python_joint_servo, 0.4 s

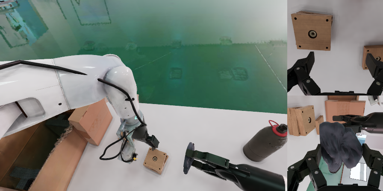R joints 66 -57 -62 19 -26 -88 -132, 402 -18 182, 22 95 -22, 3 22 98, 73. L joints -111 71 101 -63 90 74 53, 443 166 100, 5 -1 -100, 11 99 0, 94. Camera 215 31 712, 61 24 -75, 24 -96 -12
right.servo_j([1.148, -0.994, -1.077, 0.323, -0.454, -1.533, -2.310])
right.gripper.move(0.073)
left.servo_j([-1.934, 1.237, 1.761, -1.100, 1.567, 1.296, 0.933])
left.gripper.move(0.094)

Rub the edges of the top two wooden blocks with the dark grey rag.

right.gripper.move(0.033)
left.servo_j([-1.939, 1.295, 1.769, -1.169, 1.580, 1.305, 0.828])
